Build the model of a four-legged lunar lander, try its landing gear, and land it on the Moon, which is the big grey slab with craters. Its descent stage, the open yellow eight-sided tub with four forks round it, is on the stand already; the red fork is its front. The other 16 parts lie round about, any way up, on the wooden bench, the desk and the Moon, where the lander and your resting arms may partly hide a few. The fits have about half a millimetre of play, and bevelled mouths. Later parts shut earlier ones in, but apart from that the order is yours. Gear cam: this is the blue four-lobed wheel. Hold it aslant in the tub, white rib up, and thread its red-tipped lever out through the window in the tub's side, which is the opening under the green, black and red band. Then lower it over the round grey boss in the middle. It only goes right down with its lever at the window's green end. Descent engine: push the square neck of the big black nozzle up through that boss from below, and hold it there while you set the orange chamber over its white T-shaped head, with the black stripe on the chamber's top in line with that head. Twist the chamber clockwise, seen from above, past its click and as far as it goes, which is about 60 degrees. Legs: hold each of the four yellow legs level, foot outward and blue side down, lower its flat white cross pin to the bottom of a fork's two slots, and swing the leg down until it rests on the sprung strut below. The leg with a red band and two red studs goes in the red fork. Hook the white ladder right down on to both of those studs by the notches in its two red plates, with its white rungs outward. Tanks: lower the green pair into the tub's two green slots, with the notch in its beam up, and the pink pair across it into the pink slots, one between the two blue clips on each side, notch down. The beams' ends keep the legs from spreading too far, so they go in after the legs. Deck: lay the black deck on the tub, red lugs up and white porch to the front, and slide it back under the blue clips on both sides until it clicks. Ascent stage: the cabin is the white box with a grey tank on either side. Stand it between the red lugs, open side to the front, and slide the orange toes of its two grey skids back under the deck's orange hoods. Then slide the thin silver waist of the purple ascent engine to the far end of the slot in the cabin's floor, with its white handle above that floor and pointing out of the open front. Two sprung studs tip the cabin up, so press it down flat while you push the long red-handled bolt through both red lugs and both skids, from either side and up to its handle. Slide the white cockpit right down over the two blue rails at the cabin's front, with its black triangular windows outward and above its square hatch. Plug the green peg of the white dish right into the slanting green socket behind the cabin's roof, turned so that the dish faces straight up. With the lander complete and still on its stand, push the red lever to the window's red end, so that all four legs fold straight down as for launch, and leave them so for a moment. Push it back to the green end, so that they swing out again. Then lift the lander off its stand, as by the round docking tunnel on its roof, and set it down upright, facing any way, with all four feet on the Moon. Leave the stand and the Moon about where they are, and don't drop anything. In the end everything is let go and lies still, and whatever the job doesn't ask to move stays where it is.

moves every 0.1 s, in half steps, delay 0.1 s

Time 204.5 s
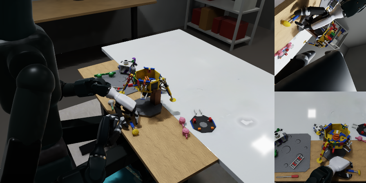C536 R484644407541515590449422536022e421644322 L495680435531570436594484528034e402657472

L503512486
L503508488
L501504492
L500502496
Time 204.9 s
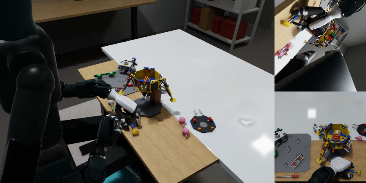C536 R484644407541515590449422536022e421644322 L496682433531570436594484528034e402657471

hold
hold
hold
L500500498500500498462
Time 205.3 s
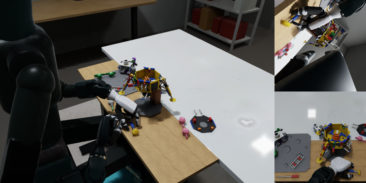C536 R484644407541515590449422536022e421644322 L496682433531570436595484528035e402657471

L500498498500500498462
L498500500500500500492
L498500500500500500495
L498502500500500500495
L500502500500500500495
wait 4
R487476513509498509515 L493486487
